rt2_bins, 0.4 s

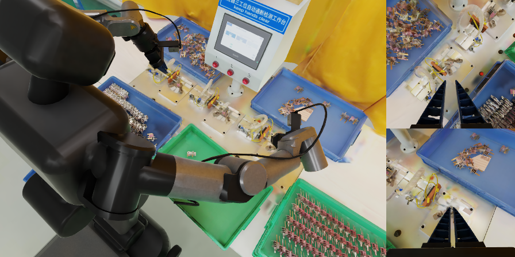R 527 -426 61, 46 29 -84, 53 -85 0, 6. L 482 152 128, 27 -28 -92, -73 -68 0, 22. Camera -58 -435 959, 39 31 -86, 62 -78 0

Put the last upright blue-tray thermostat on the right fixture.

0 127 128 122 128 128 128 255 128 128 128 128 128 128 200
